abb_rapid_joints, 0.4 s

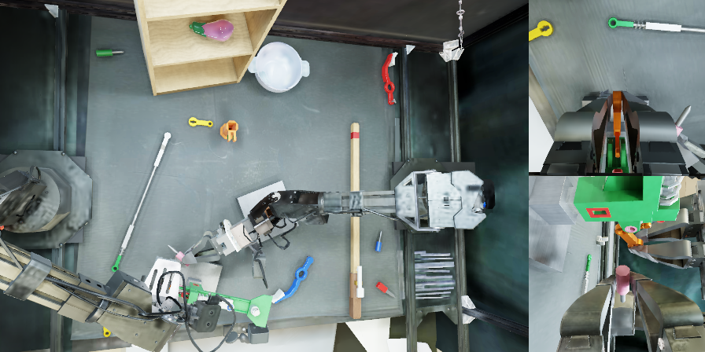R joints 1 37 5 -46 -42 -57, -124 167 96, -52 83 -19, -9 17 98, 12. L joints -36 -3 28 -1 70 -21, -172 241 106, 5 8 -100, 96 -27 2, 8. Camera -4 200 850, 6 -26 -96, -1 -97 26
T_ROB_R: MoveAbsJ [1.3,37.5,5.5,-46.2,-41.9,-57.2], vmax, fine, tool0;
T_ROB_R: g_MoveTo 12.2;
T_ROB_L: MoveAbsJ [-36.2,-2.8,27.9,-1.1,69.9,-20.9], vmax, fine, tool0;
T_ROB_L: g_MoveTo 7.5;

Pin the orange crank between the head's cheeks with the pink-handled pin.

T_ROB_R: MoveAbsJ [1.5,36.6,5.2,-45.6,-42.8,-56.9], vmax, fine, tool0;
T_ROB_R: g_MoveTo 0.5;
T_ROB_L: MoveAbsJ [-36.1,-2.4,27.5,-1.2,69.9,-20.8], vmax, fine, tool0;
T_ROB_L: g_MoveTo 0.0;
